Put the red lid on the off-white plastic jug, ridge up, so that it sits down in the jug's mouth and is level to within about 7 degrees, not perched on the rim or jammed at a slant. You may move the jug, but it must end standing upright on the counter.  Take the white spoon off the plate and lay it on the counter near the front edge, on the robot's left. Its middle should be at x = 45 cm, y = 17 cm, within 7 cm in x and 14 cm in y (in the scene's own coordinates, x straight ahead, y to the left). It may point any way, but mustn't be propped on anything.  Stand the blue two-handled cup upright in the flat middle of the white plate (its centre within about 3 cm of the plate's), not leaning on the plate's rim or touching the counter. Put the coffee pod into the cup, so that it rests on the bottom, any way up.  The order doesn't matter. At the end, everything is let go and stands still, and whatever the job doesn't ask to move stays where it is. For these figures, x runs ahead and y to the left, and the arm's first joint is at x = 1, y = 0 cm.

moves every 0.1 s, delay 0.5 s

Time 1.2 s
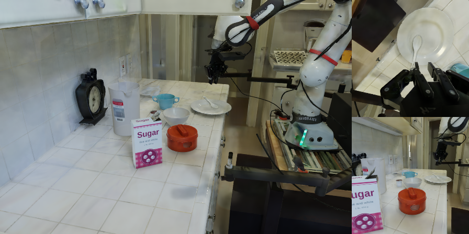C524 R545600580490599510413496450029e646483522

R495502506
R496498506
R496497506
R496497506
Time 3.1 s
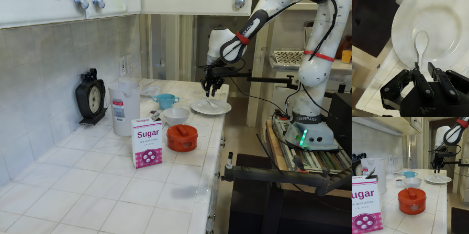C524 R543617585494599512408500460029e630484531

R503512499
R503506500
R503502500
R504502499
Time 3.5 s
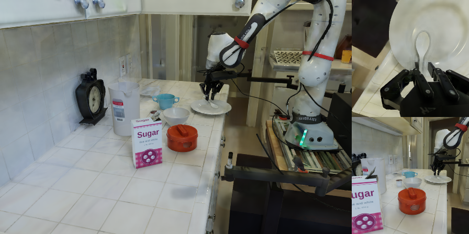C524 R543622585495599513408501460029e627485533

R504502499
R504502499
R504502499500500500471
R504502499500500500471
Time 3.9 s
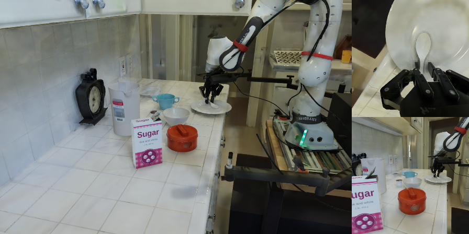C524 R543626585495599512409501460029e624486535

R504502499500500500473
R503502499500500500483
R503502499500500500487
R503502499500500500487
R503502499500500500487
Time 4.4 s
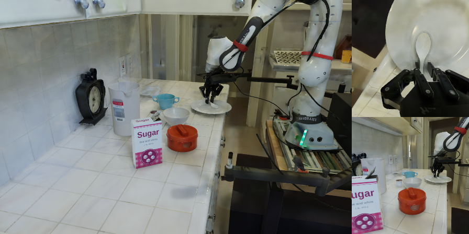C524 R543626585495599512409501460022e624486535

R503502499
R503502499
R503502499
R503502499
R503489499
R503477499
R502465492499501500490
R501454484
R496455462498504499490
R490460440497506499490
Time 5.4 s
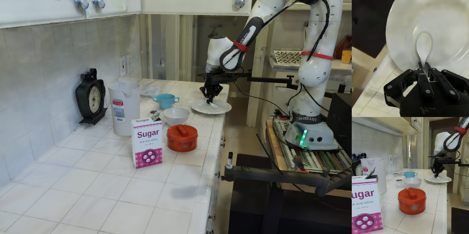C524 R543626585495599513409501459013e624486535

R486471421496508499490
R486481411496508499490
R488488409496509499490
R490492410496509499490
